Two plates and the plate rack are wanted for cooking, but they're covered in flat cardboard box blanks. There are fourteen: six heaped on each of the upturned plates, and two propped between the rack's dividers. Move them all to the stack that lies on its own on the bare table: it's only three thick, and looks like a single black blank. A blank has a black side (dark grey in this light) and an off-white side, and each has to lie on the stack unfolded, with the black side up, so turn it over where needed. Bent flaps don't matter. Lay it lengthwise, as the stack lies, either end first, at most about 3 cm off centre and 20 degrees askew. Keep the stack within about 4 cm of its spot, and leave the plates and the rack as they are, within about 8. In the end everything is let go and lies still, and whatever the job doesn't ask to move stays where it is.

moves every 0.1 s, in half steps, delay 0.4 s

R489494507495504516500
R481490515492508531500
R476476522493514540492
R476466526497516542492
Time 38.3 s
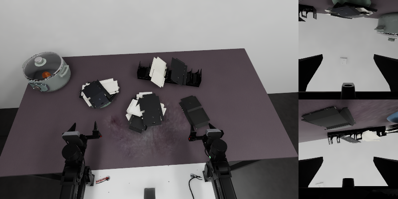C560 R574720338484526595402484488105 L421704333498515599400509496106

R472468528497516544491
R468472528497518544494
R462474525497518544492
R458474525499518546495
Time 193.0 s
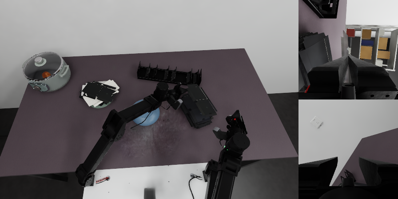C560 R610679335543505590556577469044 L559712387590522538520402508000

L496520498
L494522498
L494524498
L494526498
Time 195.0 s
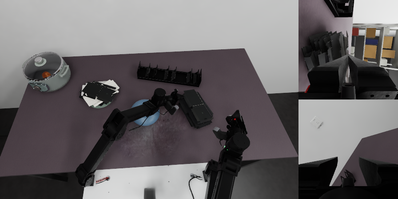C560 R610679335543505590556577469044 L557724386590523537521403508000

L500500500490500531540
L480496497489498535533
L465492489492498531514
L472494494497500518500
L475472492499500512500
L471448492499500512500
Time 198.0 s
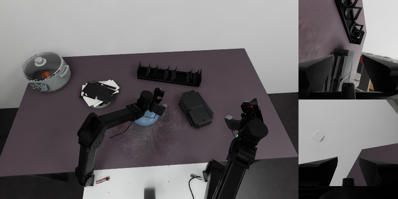C560 R618651336553505585553576463044 L520716382560543568528410533059

R508486497 L447494506503472490500
L436496503503466488500
L448496504503472490500
L446496504503472490500
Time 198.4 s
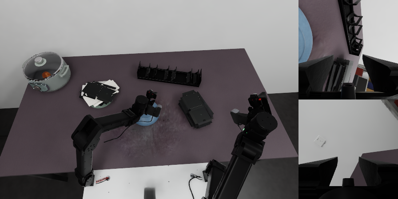C560 R621642337556504583552576461044 L510718382548541578519409536059

L436496501503468488500
L448496504503472490500
L444496504503470490500
L434500501505466488500
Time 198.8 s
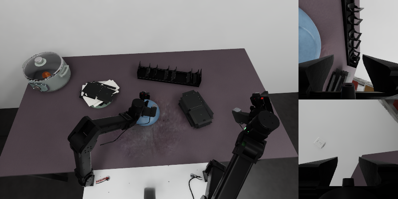C560 R621642336556505582551576460044 L500719382536539585510408538059

L446498502505474490500
L444498504505472490500
L436498501505468488500
L446498500503472490500
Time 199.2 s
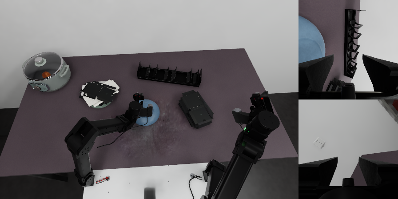C560 R621642336557505582551576460044 L489721381520538590499408539059

L444500500503472490500
L434504499503468488500
L444504500503472490500
L444502500505470490500
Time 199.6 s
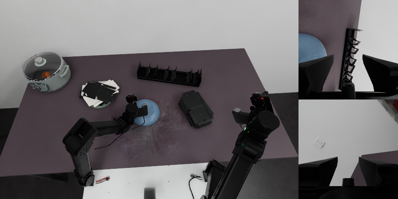C560 R621642336557505582551576460044 L478723381505537593490408537059

L436506499505466490500
L446504498505474492500
L446510498503474492500
L446512498503472490500
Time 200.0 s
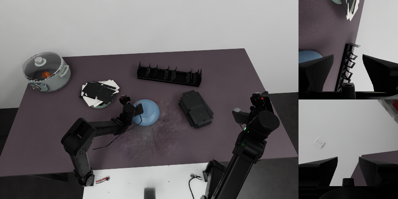C560 R621642336557505582551576460044 L468725381491537593480408535059

L442514498505472492500
L452514496502476494500
L464512497504482494500
L472508498504484494500
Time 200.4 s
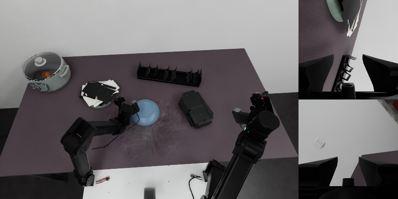C560 R621642336557505582551576460044 L457727380476537590471409530059

L476506498504488494500
L480502499504490494500
L482502499504490496500
L484502499504490496500
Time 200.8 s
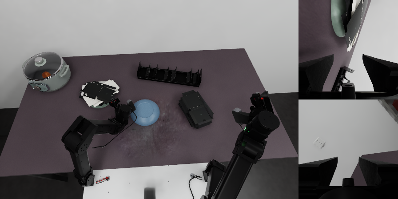C560 R621642336557505582551576460044 L450731380466537586466409526059

L484502499504490496500
L484500501504490496500
L490498501504494496500
L494496502
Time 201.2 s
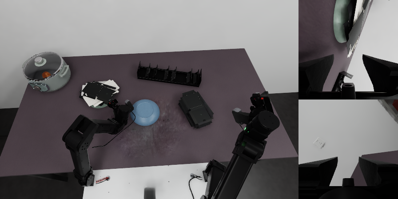C560 R621642336557505582551576460044 L447733379462537585464410524059

L498494502
L498494500
L498494500
L498494500
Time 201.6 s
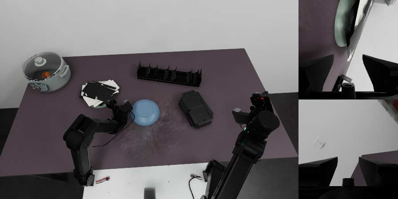C560 R621642336557505582551576460044 L445733379460537584463410523059

L500494502
L500496502
hold
hold
L485498513
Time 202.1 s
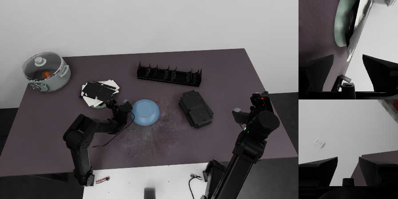C560 R621642336557505582551576460044 L445733379460537584462410521059

L470500526
L465500533
L471502536
L488502523
L499502510
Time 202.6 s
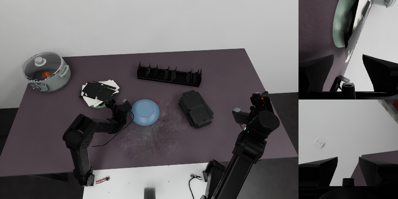C560 R621642336557505582551576460044 L442733381458536583461410520059

L510496503500504506481
L514490503503504512481
L514484501505504516469
L512482499505502516478
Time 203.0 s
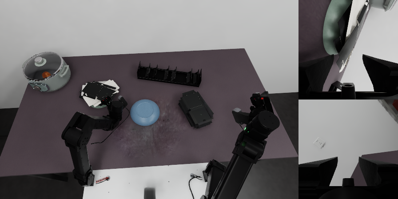C560 R621642336557505582551576460044 L437733385458536583461410520059

L510484497505502516468
L508488495505500516478
L504492496503500512492
L502498498500500506500
